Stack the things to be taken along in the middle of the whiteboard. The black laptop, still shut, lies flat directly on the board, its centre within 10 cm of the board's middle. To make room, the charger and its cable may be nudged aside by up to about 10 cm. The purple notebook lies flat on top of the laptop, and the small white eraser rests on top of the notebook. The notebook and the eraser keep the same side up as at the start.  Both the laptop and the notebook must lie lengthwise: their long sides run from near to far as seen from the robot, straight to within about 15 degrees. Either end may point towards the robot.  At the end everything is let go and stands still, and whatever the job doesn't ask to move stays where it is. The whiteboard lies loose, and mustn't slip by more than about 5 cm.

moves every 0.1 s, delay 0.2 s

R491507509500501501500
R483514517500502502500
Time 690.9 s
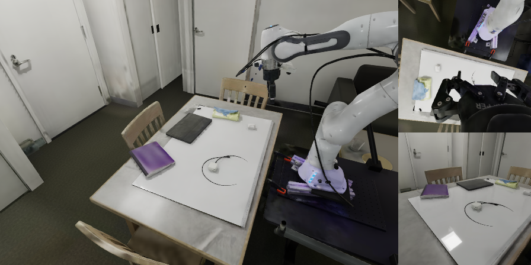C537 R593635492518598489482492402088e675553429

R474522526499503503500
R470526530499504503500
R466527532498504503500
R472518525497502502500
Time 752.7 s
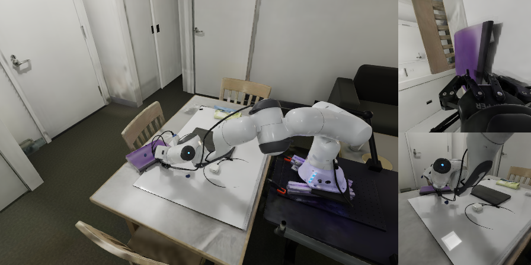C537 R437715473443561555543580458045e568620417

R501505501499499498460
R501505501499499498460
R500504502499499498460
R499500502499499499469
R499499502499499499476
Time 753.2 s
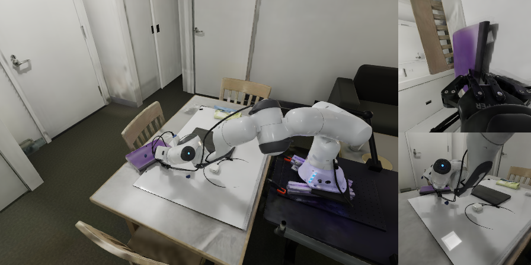C537 R438717473443561555544579457025e568620417

R499499502499499499476
R499499502499499499476
R499499502
R499499502
R499499502
hold
R499492501
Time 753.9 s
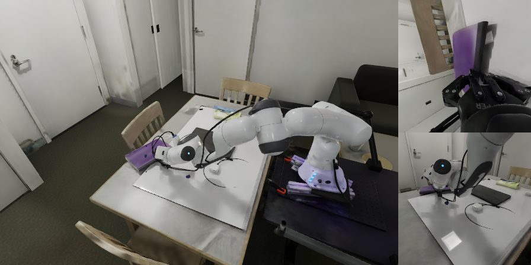C537 R438716473443561555544579457025e568620418

R499484500
R500476499
R500470499
R502462498
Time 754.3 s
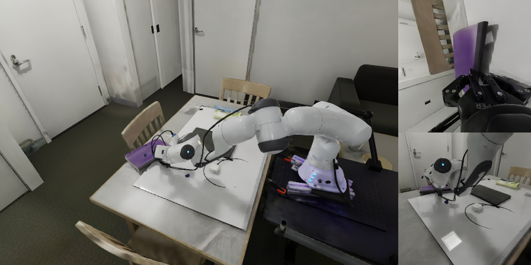C537 R437715474443562554545579458024e568619419

R504458498
R507452498499502499479
R509447498499502498480
R511446498500502498480
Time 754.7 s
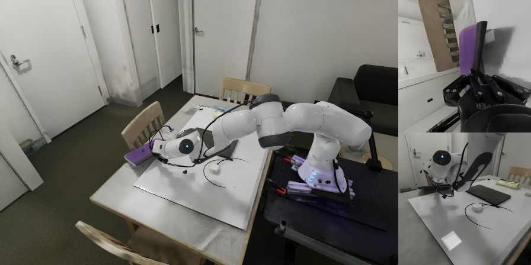C537 R434705474442561554544579458020e569614420

R512447498500502498481
R513462498
R514477497
R514489496
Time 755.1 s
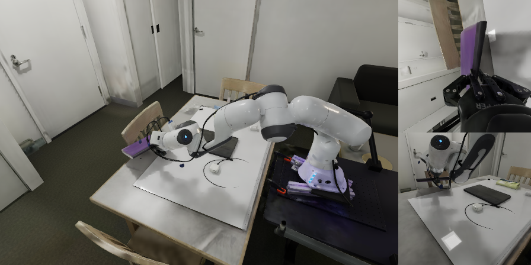C537 R433693474442561554544579458020e570606420

R513495496
R511496497
R508496498
R504495500
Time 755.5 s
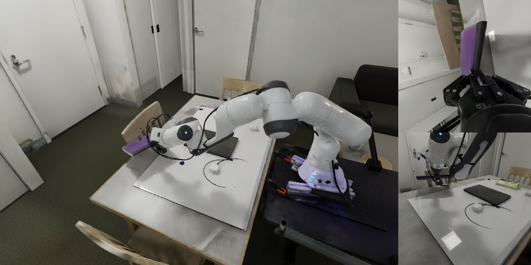C537 R435690474443562554545579457020e572602420

R501496502
R499497503
R498498503
R498499503
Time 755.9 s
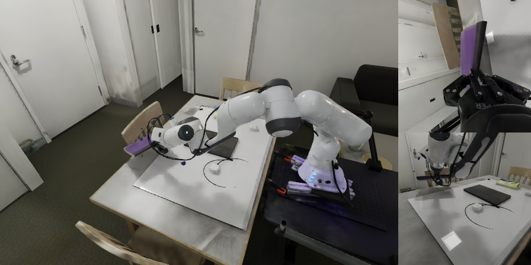C537 R437689473444563554545578457020e573600419

R498499503
R498499503
R498498503
R497498503
R497498502
R497498502
R512497508500507501490
R526495514500514501490
R525495512500513501490
R532494512499516502490
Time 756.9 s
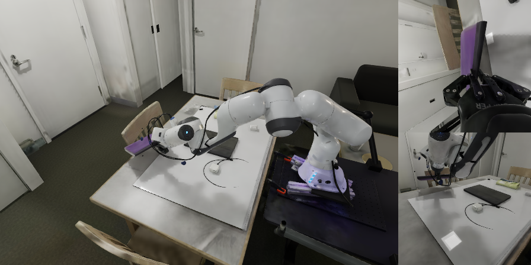C537 R439689474446563556545578456020e573599418

R538494512498518502490
R537495513498518502490
R542495515498520502490
R544496515498522503490
